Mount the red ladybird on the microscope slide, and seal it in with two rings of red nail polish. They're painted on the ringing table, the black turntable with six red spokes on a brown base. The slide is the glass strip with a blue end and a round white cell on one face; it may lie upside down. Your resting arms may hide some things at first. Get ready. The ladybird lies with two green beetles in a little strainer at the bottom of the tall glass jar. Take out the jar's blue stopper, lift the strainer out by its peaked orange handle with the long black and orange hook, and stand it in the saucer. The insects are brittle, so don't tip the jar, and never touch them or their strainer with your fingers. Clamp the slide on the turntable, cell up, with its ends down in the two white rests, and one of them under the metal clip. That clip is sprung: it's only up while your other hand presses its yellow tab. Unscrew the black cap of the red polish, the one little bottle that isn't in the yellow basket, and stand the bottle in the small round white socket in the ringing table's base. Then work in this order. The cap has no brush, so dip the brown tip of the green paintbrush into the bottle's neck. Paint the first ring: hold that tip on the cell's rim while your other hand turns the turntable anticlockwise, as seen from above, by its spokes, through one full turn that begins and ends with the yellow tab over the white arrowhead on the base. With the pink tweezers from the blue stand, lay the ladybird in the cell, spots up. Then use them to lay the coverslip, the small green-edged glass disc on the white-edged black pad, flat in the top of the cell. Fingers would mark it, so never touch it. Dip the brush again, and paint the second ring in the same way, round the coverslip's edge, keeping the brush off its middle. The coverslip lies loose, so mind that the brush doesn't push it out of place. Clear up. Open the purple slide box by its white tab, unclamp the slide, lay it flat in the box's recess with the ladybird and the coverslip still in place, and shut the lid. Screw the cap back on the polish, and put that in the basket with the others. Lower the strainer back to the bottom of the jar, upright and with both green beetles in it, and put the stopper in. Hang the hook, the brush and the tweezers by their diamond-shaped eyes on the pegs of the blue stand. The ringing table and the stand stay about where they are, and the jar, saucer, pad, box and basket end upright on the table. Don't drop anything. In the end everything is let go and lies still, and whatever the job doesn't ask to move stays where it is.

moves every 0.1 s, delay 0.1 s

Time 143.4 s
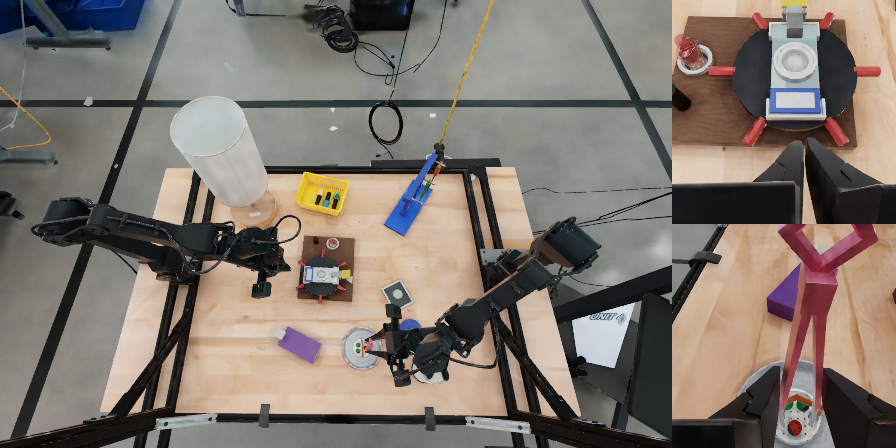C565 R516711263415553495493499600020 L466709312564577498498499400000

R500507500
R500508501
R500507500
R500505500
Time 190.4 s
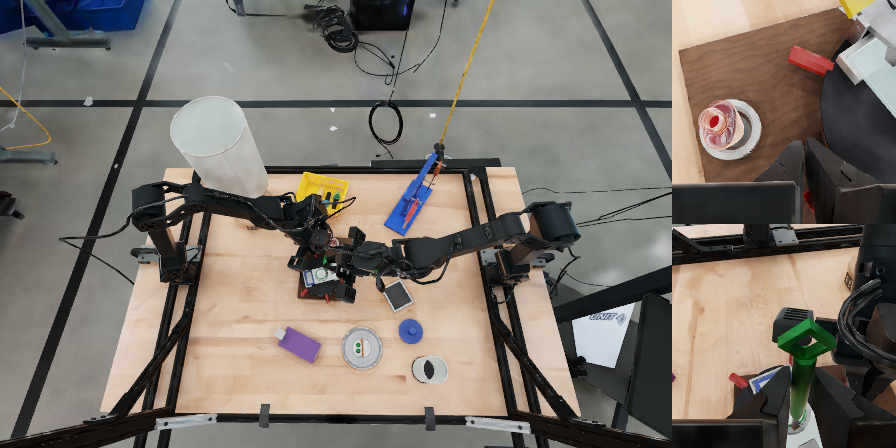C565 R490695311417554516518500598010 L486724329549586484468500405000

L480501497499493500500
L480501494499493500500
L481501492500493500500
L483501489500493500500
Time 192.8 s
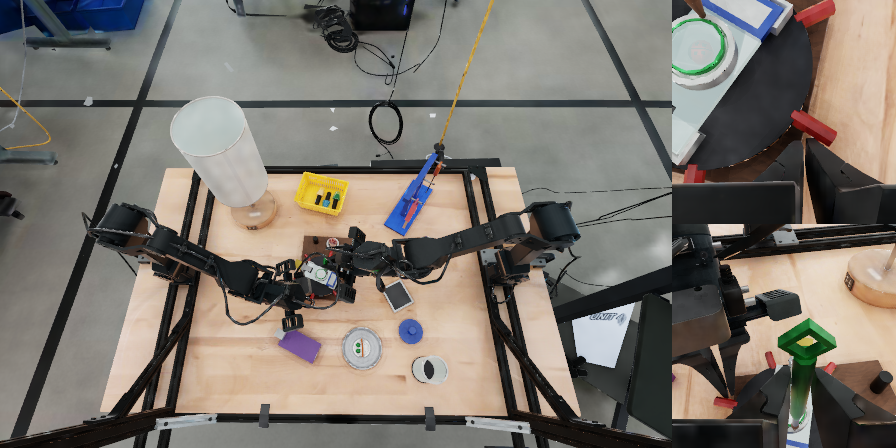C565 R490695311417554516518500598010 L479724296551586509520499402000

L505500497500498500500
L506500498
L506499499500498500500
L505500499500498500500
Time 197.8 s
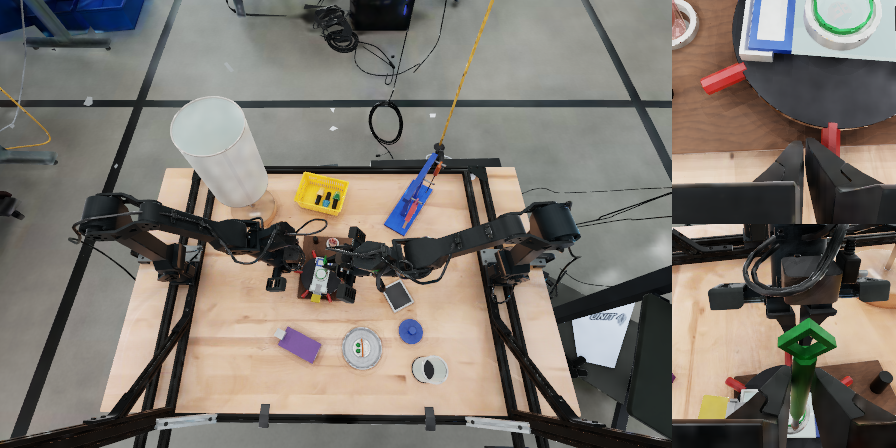C565 R490695311417554516518500598010 L470724315551586497494499400000

L497500480499493500500
L500499479499494500500
L502499480500493500500
L505499481500493499500
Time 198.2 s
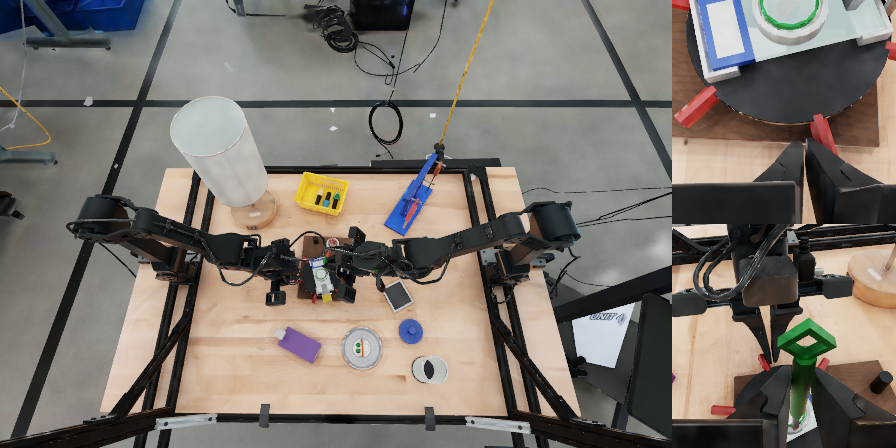C565 R490695311417554516518500598010 L470724308551586500502499400000

L506500482500493500500
L509500483499493500500
L511499483499493500500
L513499484499493499500
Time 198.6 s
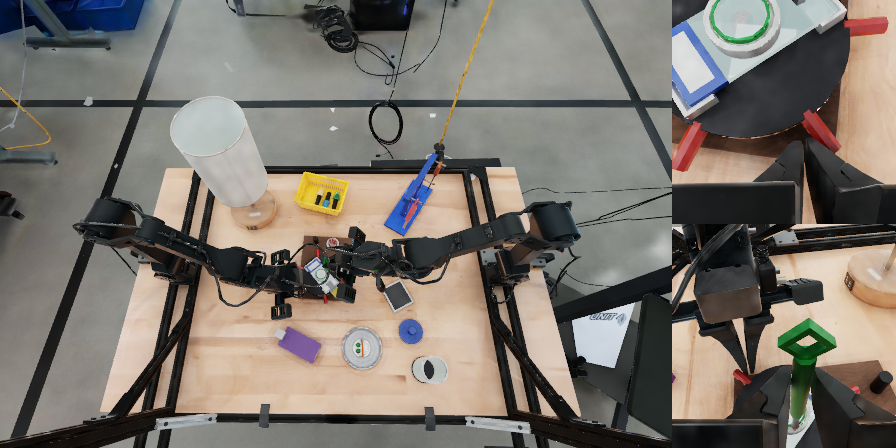C565 R490695311417554516518500598010 L474724300551586506513499401000

L514499486500494500500
L510499492500496500500
L509499494500497500500
L510500494500496500500
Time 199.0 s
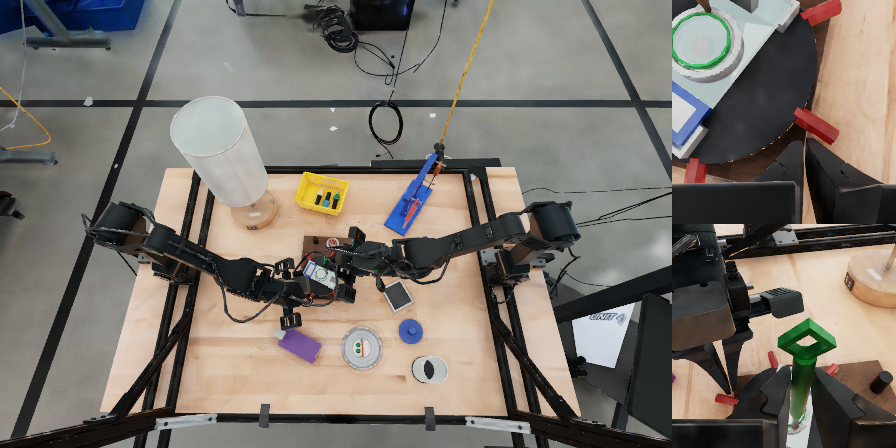C565 R490695311417554516518500598010 L478724297551586509518500402000

L511499494500496500500
L506499497
L506499499500498500500
L506500498500498500500
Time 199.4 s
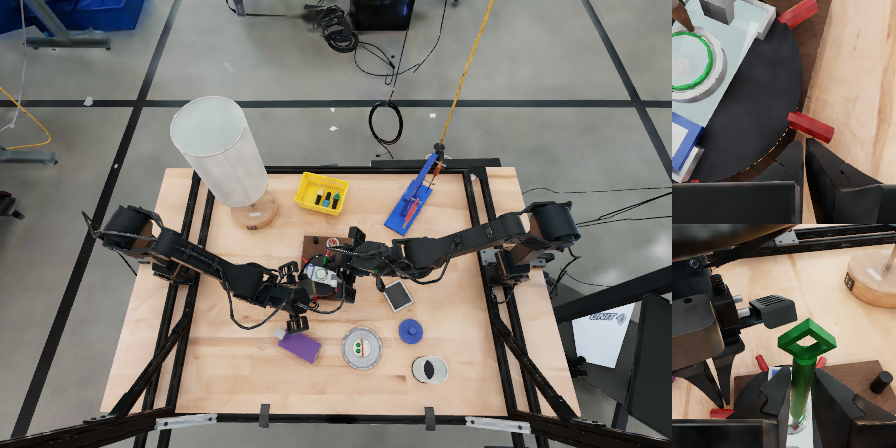C565 R490695311417554516518500598010 L481724295550586511522500402000

L506500498500498500500
L505499498500498499500
L505499499500498500500
L505500499
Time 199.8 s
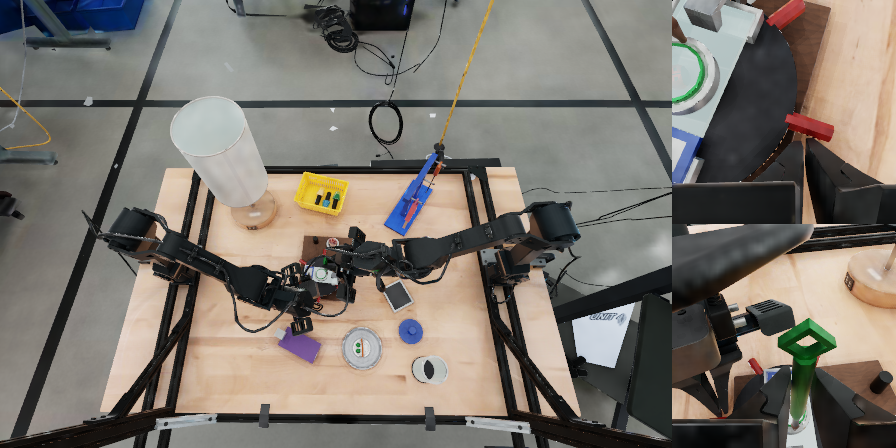C565 R490695311417554516518500598010 L483724294550586512524500403000

L505499499500498500500
L503500499
hold
hold
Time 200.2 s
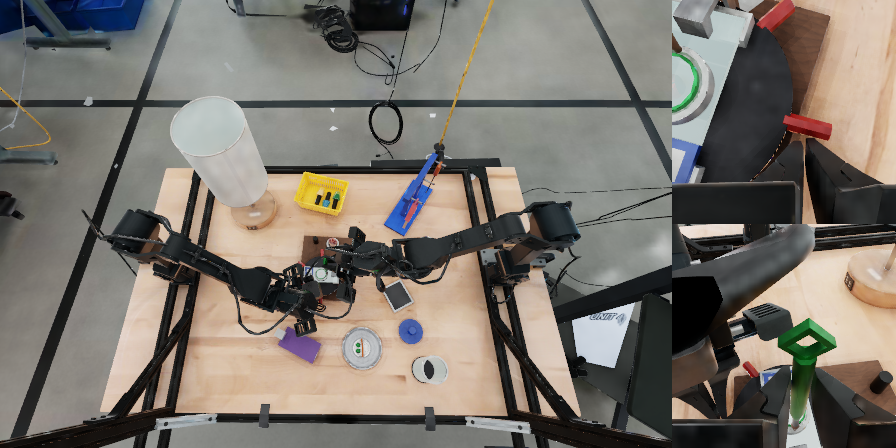C565 R490695311417554516518500598010 L484724294549586513526500404000

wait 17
R500493500 L493491499
R500487500 L486482498500501500500
R507478501500501500491 L475486497500505498500
R514473502 L468493496499508496500
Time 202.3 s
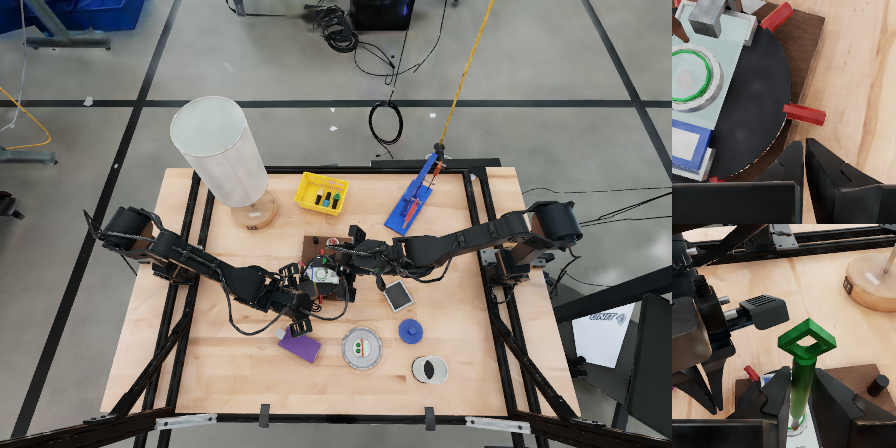C565 R491691311417554516519500598010 L479719294551585512525499403000

R525480504500502500491 L468501496499510495500
R533490505499503500491 L471504496500511494500
R537495506 L471506496500511494500
R523497504 L481503497500507496500
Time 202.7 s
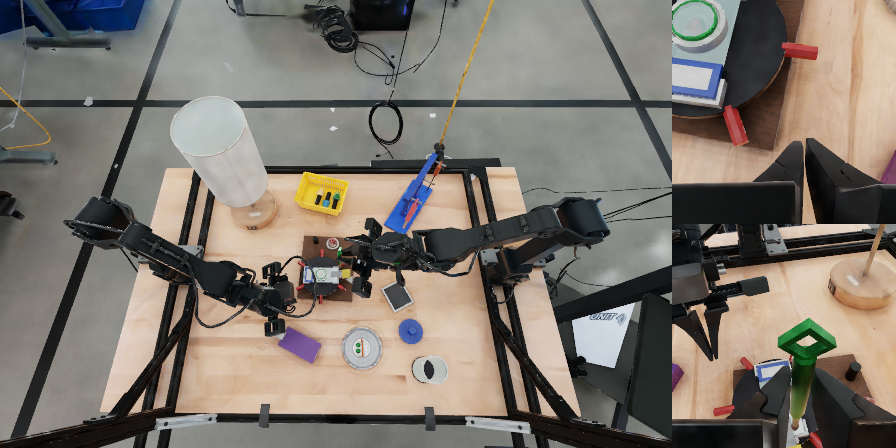C565 R503684313418554518522501598010 L467720292559581504510497401000

R523497504500502499491 L485503496499506497500
R530496507501503499492 L483504494500508495500
R537497508501503499492 L479506493500510494500
R524498506 L486503495500507496500
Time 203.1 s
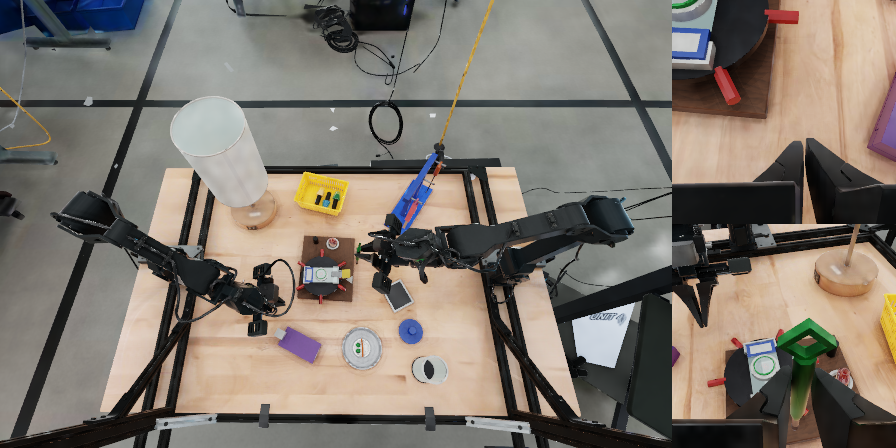C565 R514683315419554521524500597010 L460721290564577496499496400000

R523499506500502500491 L489503495499507497500
R529498509500503500491 L488504492499509495500
R536497511500503500491 L486505490500511494500
R524499507 L490503493500507496500
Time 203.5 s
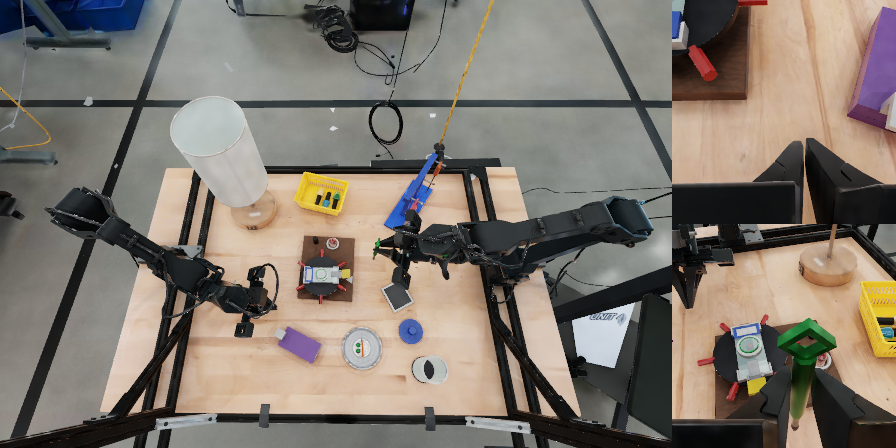C565 R525681318419554523527500596010 L455722287568572488487496401000

R523499507500502500491 L494502494500506497500
R529499510500503500491 L495503492500507496500
R535499513500504499491 L493504490499509495500
R523499509 L495503493500506497500
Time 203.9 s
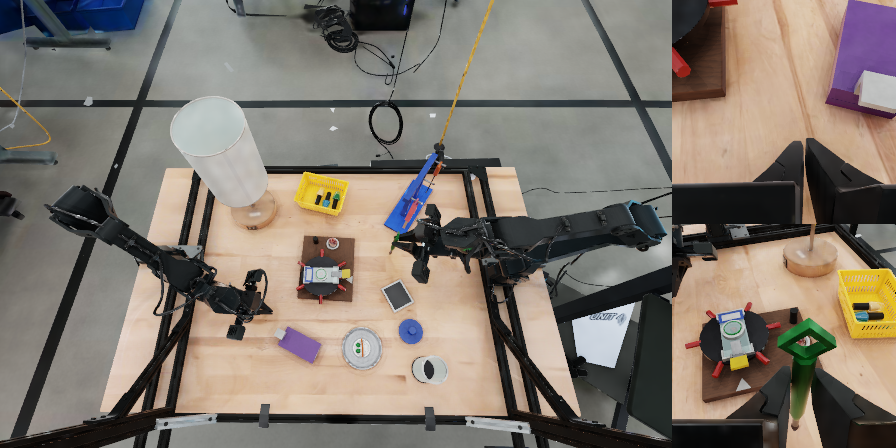C565 R536681322420554526531500595010 L453723285571568481478496403000

R522500510500502500491 L497503492500506497500
R528501513500503500491 L498504488500508495500
R534502516500504500491 L499504485499511494500
R522501510 L499503491500507496500
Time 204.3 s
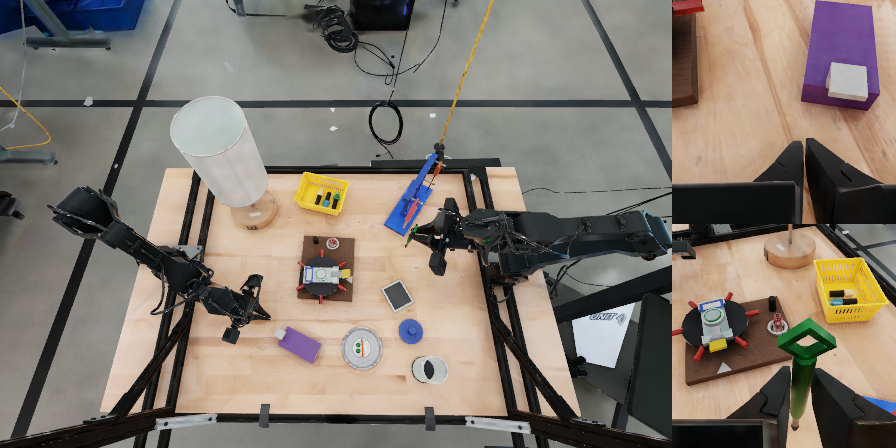C565 R547681327421554530535500594010 L452724280572563473467497406000

R520504513500502499492 L500503492500506497500
R524505518500503499491 L501504490500507496500
R530507522500505499491 L502503488499508495500
R519504513 L501502492500506497500
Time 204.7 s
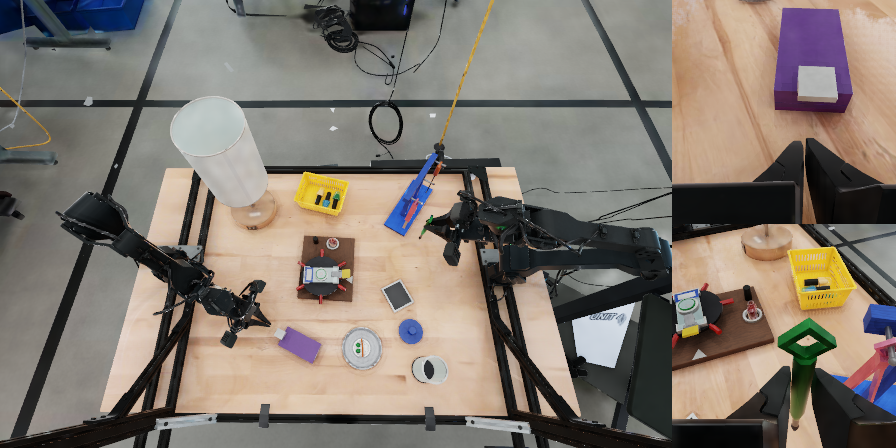C565 R557682334423555533540500592010 L453725276573559466458499409000

R516506516500503500491 L500501497
R519508522501504500491
R522511525501504500492
R517512525500503500491
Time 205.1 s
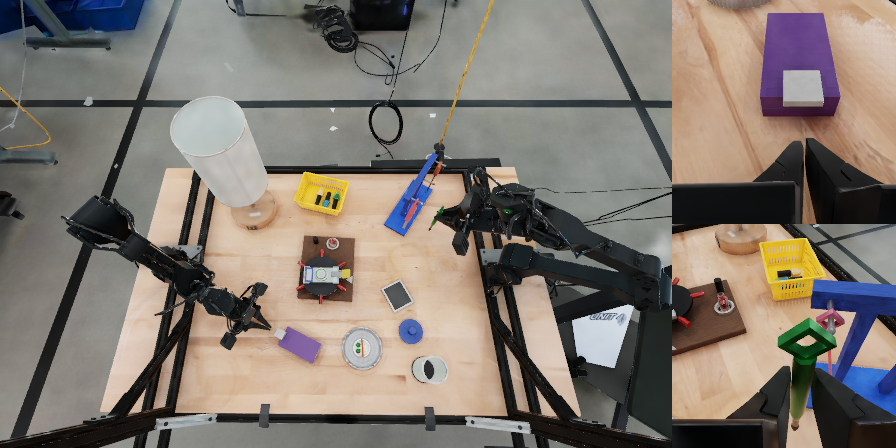C565 R564685342426555538545500589010 L453726276573559464456499410000

R514513526500504500491
R509514528500504500491
R506515527500504500491
R503513523501503500491
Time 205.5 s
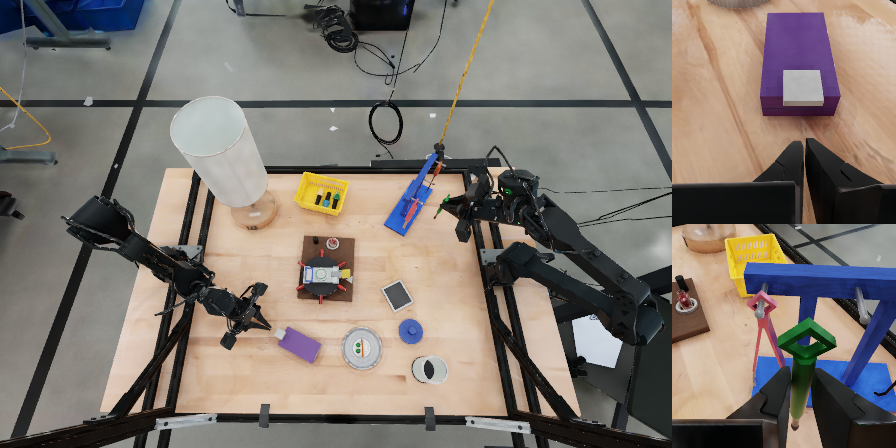C565 R568690353427553543550500586010 L453726276573559464456499410000

R502511519501503500491
R502507512
R500506509
R499506508500501500491
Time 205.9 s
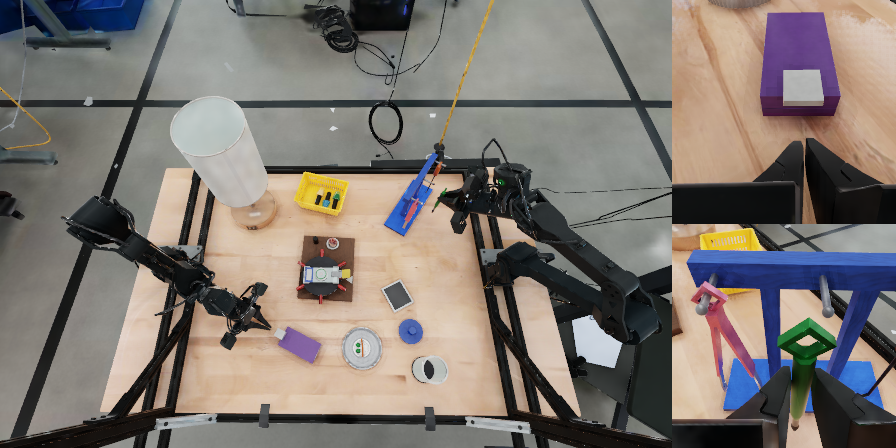C565 R569694358429555544552500585010 L453726276573559464456499410000

R498506508
R499505507
R499504506
R499503505500501500491
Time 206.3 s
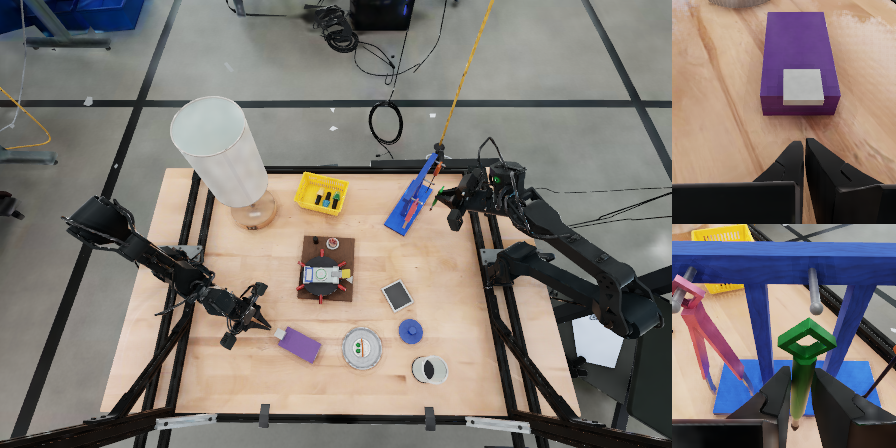C565 R568696361429554545553500585010 L453726276573559464456499410000

R499503505
R500503505
R500503504
R500503503499501500491
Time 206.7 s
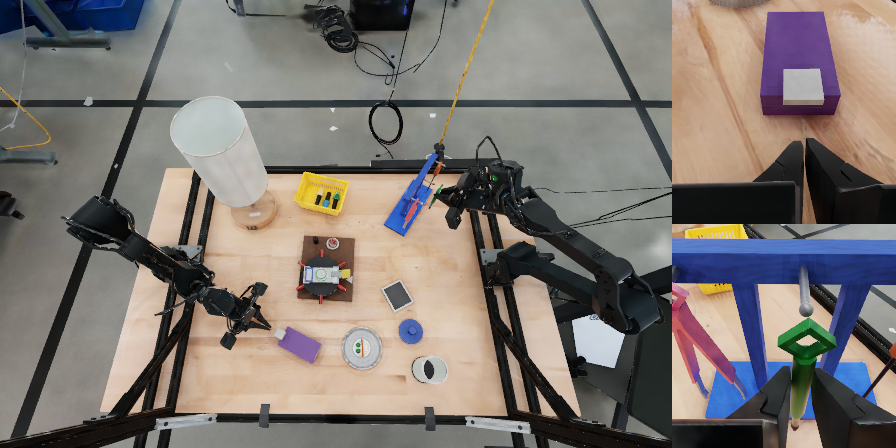C565 R568697363429554545554500584010 L453726276573559464456500410000

R499502501
hold
hold
hold
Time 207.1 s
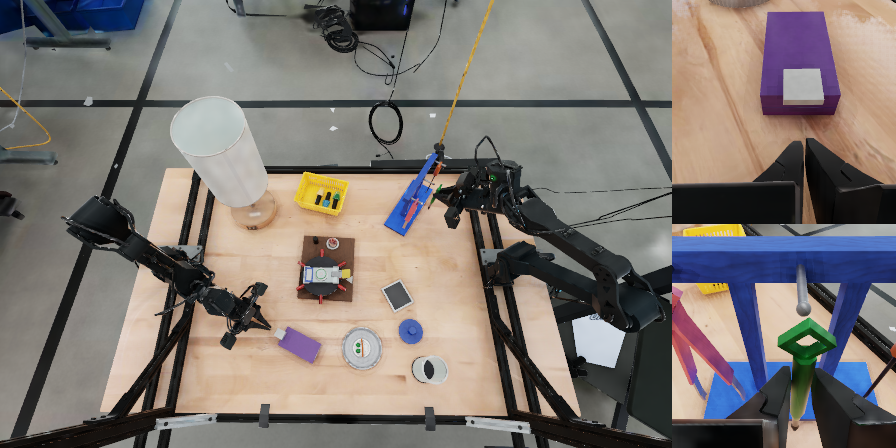C565 R568697363429554545554500584010 L453726276572559464456500410000

hold
R497500503
R493501505
R490500507
R491499507
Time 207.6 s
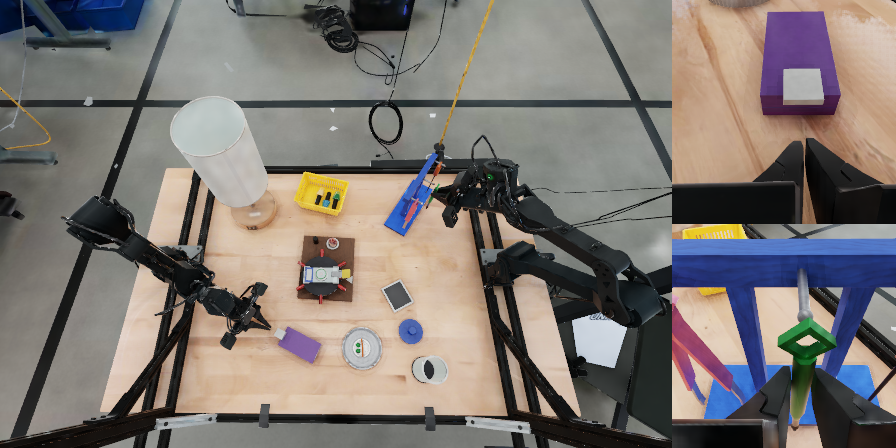C565 R565698365430555545554500584010 L453726276572559464456500410000

R494499504
R495499503
R495499503
R495499504
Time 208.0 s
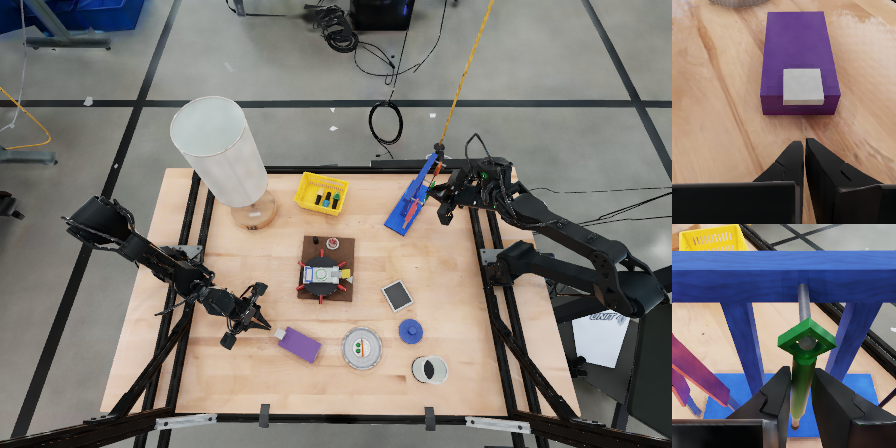C565 R563698366430555545554500584010 L453726276572559464456500410000

R496499504
R496501502
R496502502
R497503503
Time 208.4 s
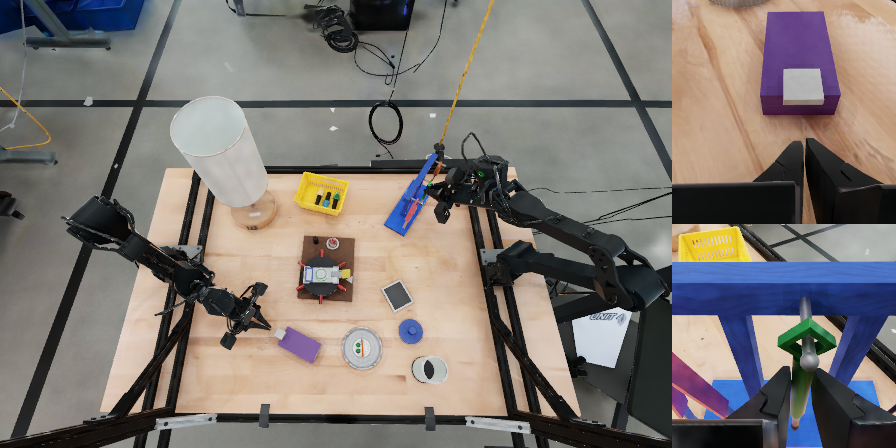C565 R561698367429555545554500584010 L453726276572559464456500410000

R499501502501500500523
R499501500501500500523
R500501500500500499519
hold
